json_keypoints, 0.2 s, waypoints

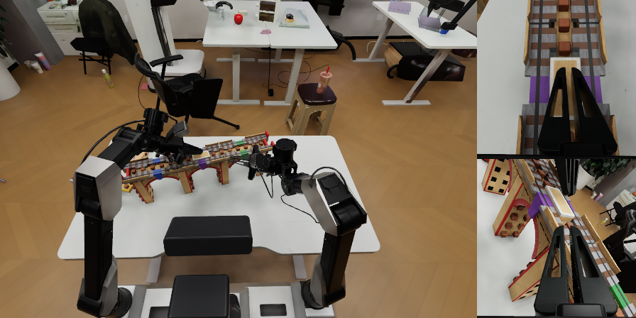R 375 -61 227, 28 96 -5, 80 -20 56, 5. L 425 60 216, 21 -84 -50, -97 -24 -1, 4. Camera -86 -54 804, 62 -4 -78, -4 -100 1
{"right": {"points": [342.1, -176.3, 233.9, 365.2, -58.6, 220.4, 385.3, -63.7, 234.4]}, "left": {"points": [399.7, 161.0, 275.9, 413.4, 57.3, 215.9, 436.8, 63.0, 216.2]}}

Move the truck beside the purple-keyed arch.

{"right": {"points": [342.1, -176.3, 234.8, 365.6, -58.8, 221.6, 384.9, -63.5, 235.0]}, "left": {"points": [398.8, 163.4, 276.7, 413.6, 59.2, 217.8, 436.8, 65.0, 218.3]}}
